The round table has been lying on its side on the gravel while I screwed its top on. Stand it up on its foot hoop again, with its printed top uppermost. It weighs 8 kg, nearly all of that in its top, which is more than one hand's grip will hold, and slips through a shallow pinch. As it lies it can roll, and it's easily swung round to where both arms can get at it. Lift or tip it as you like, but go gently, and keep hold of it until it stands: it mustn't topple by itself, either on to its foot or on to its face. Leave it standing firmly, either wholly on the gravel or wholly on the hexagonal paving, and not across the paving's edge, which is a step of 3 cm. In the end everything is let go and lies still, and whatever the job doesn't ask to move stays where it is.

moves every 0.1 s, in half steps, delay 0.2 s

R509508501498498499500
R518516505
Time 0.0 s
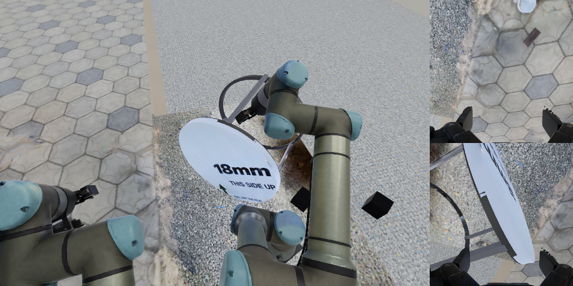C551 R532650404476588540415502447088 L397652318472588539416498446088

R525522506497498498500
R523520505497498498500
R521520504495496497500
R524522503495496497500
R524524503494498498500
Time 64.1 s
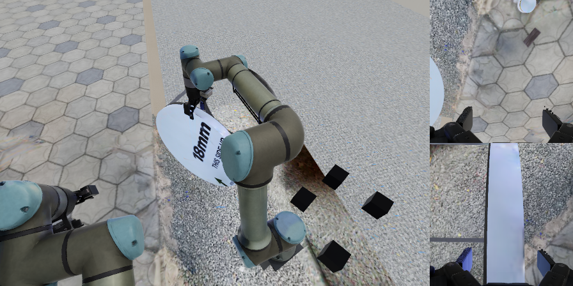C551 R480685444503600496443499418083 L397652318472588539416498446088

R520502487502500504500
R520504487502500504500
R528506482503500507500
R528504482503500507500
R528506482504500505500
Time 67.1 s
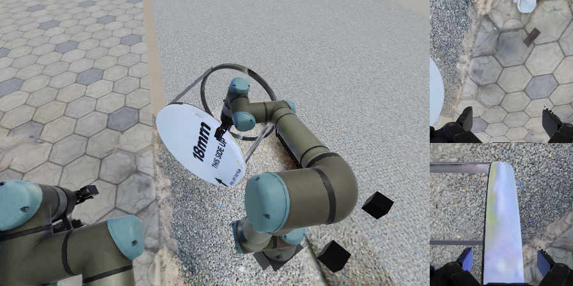C551 R510699423482598510444498417083 L397652318472588539416498446088

R520518487506500506500
R517514492
R515516491504500505500
R516518489504500505500
R519522486505500508500
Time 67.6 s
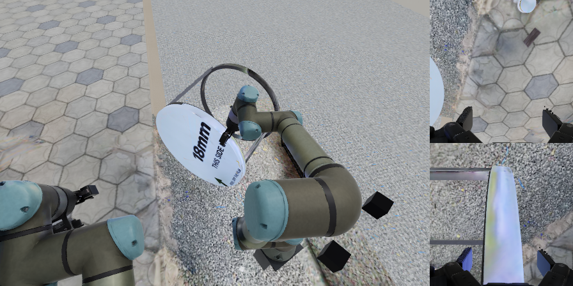C551 R515704420477596513444498417083 L397652318472588539416498446088

R519522488503500507500
R517524487505500508500
R519524488506500506500
R519522486506500506500
R514516492
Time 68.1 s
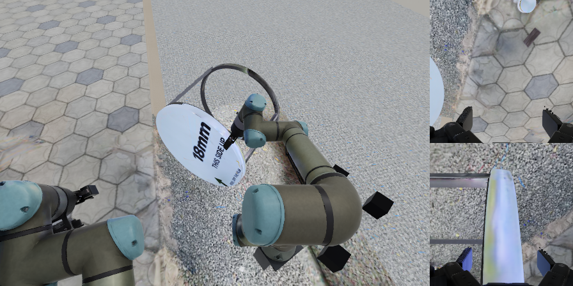C551 R519708417472595517444498417083 L397652318472588539416498446088

R513518491503500507493
R511520493505500508493
R514524490506502509493
R511522493505500508500
R511520493505500508500
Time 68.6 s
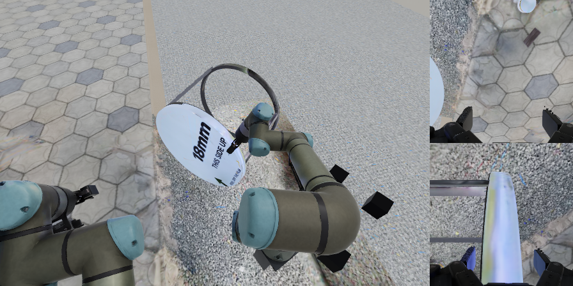C551 R522714415467592520444498417076 L397652318472588539416498446088

R510518495505500508500
R509516494504500505500
R509514494504500505500
R508512495
R508512495504500505500
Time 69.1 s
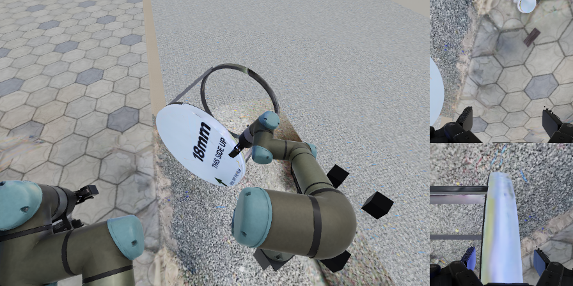C551 R524717413463590523444498417076 L397652318472588539416498446088

R507510497
R507510497502500504492
R503508499502500504492
R503508499502500504492
R503508499
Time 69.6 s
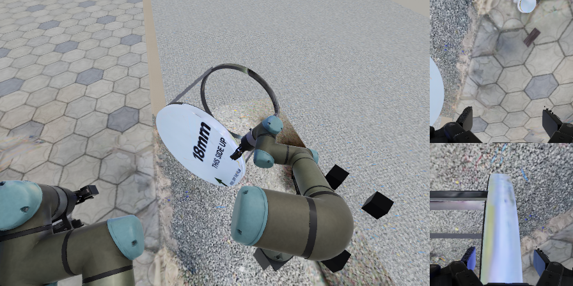C551 R525720413461589524444498417068 L397652318472588539416498446088

R504506498502500501500
R503506499
R503506499502502504500
R503506499
R501506498
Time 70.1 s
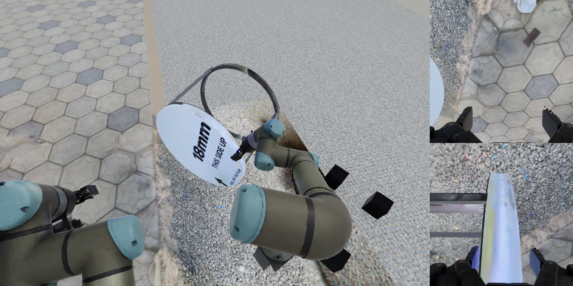C551 R526721412459587526444498417068 L397652318472588539416498446088

R501504498
R501506498502500501500
R503506499
R503504499502500504500
R503504499
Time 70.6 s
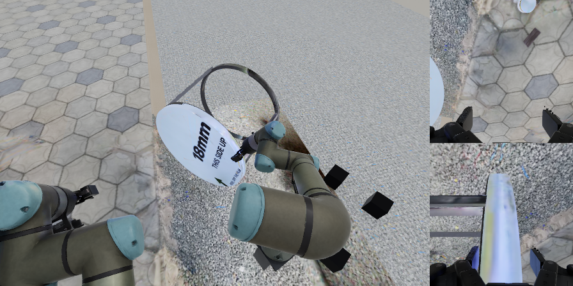C551 R526722412458587527443498418068 L397652318472588539416498446088

R501506498
R500506500
R502504501
R503502499
R501502498
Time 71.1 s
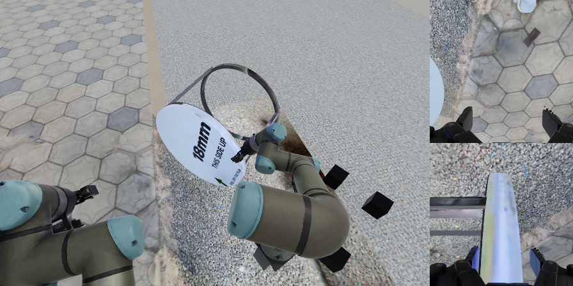C551 R526723412457586527443498418068 L397652318472588539416498446088

R500500500
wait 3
R498500499
R496500495
R494500491502502501500
R493500489
R491500487502506501500
R491500487500506500500
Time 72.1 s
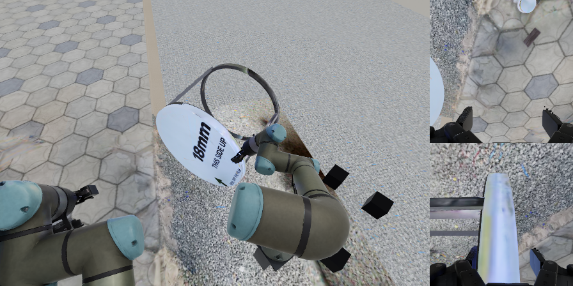C551 R525723411457586528443498418068 L397652318472588539416498446088

R491502485500508500500
R492502486500506500500
R490502486500508500500
R490502486500506500500
R490502486500506500500
